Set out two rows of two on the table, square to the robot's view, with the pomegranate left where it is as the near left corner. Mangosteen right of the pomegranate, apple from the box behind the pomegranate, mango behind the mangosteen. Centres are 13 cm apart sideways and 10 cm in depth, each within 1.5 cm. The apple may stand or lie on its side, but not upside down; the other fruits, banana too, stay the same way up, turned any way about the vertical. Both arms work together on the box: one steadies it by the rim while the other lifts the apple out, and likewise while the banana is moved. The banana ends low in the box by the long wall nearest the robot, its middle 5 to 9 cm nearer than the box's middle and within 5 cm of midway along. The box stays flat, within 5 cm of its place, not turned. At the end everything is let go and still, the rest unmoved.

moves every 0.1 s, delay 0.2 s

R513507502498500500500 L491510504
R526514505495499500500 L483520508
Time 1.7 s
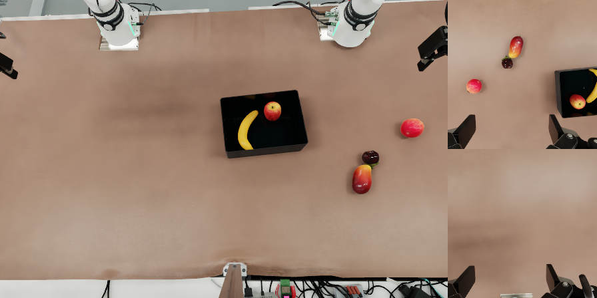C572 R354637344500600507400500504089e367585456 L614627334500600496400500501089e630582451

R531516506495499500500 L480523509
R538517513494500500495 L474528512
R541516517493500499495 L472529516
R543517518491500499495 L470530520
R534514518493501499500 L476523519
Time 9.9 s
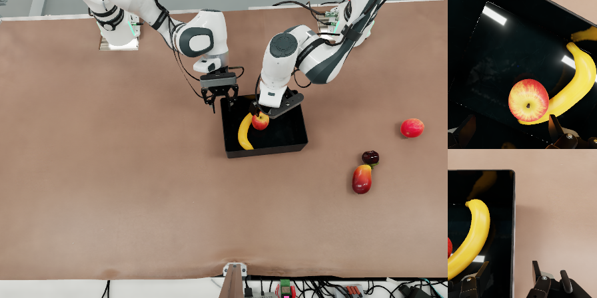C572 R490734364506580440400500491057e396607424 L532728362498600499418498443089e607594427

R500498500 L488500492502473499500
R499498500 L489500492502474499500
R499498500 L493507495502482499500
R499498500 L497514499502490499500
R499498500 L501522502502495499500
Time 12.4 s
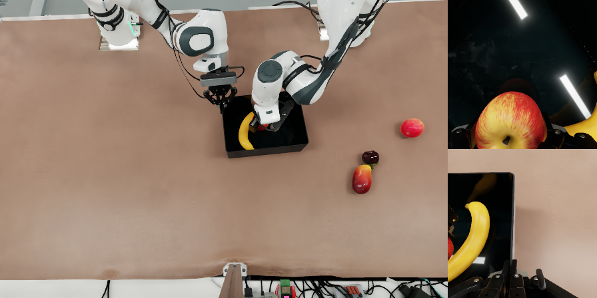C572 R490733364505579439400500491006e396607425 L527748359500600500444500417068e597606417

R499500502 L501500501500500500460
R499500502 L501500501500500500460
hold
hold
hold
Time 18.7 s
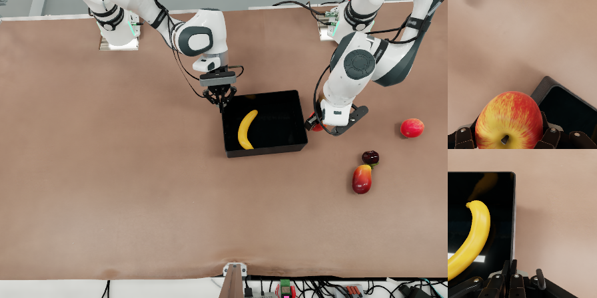C572 R489733365506580440400500490006e396607425 L578720345501600503420502440067e621588433

L540497498497507501490
L545497496497508501490
L537497498497506501490
L538497497497506501490
L538497497497507501490
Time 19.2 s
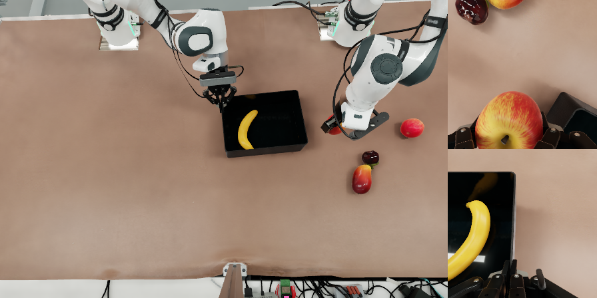C572 R489733365506580440400500490006e396607425 L593720341501600503415502447067e624588434

L543497495497508501490
L535497497496506501490
L537497497496506501490
L538497497497507501490
L543497496497508501490
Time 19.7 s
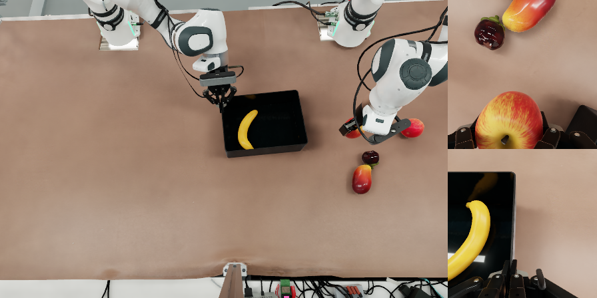C572 R489733365506580440400500490006e396607425 L607720338500600503411502454067e627587433

L534497497497506501490
L536497496497506501490
L537497494497507500490
L541498492497508500490
L533498492497506500490
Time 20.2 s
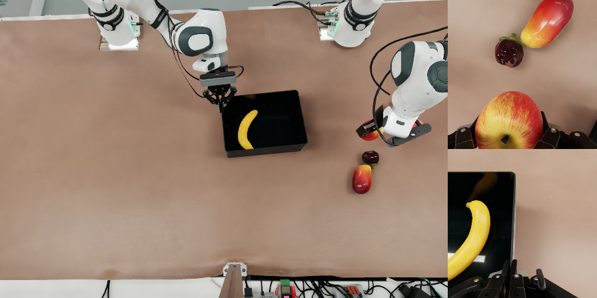C572 R489733365506580440400500490006e396607425 L622720336500600503407501463067e630587433

L535498490497506500490
L537499488497507500490
L542501486497508500490
L534502487498506500490
L536504487498506500490
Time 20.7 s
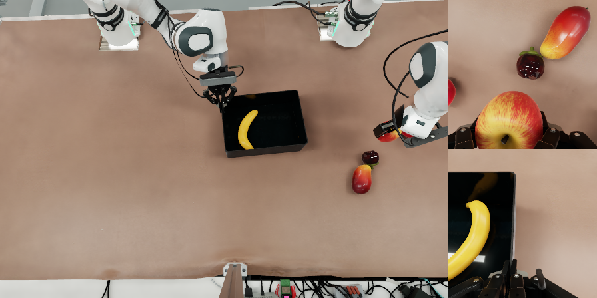C572 R489733365506580440400500490006e396607425 L636719334500600502404501472067e633588432

L537504486499507500490
L542504484499508501490
L534504487499506500490
L536504487499506500490
L537504488500507500490
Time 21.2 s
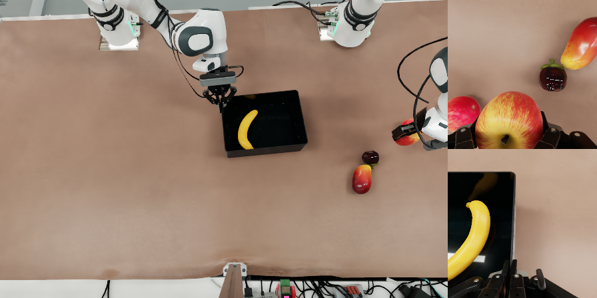C572 R489733365506580440400500490006e396607425 L651720330500600500402500480067e636589429

L542503487500508500490
L535502489500506500490
L535510489500505500490
L534517489500504500490
L536524488500504500490
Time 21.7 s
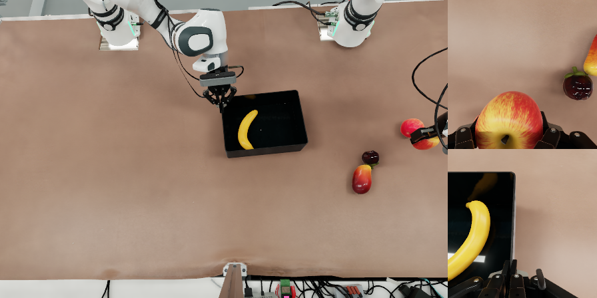C572 R489733364506580440400500490006e396607425 L664720326500600500401500488067e640592425

L529535489
L521544490
L512550491
L506540492
L504539492
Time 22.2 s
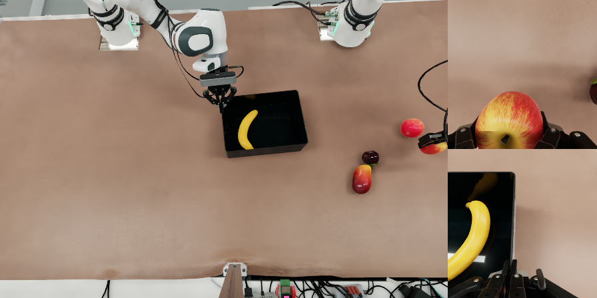C572 R489733364506580440400500490006e396607425 L674732325499600502400499491067e643597417

L503539492
L503536493
L502529494
L502520494
L502511493
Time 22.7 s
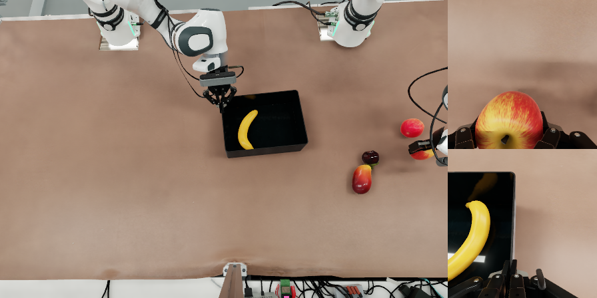C572 R489733364506580440400500490006e396607425 L674746325499600502400500492067e645603410

L502505493
L502502494
L502502495
L502502496
L502502496
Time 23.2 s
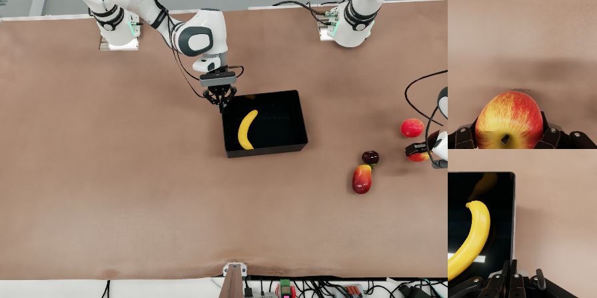C572 R489733364506580440400500490006e396607425 L674749324500600502400500492066e645605408

L502503496
L501503497
L501503499499500500523
L500501500500500500523
L500501501500500500523
L500501501500500500517
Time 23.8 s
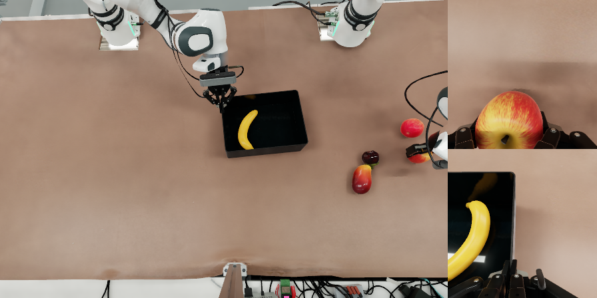C572 R489733364506580440400500490006e396607425 L675749323500600500400500492073e646606407

L499500501500500500505
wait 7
L500496502
L500494502
L499489503
L499484503
L499475504
L498469506
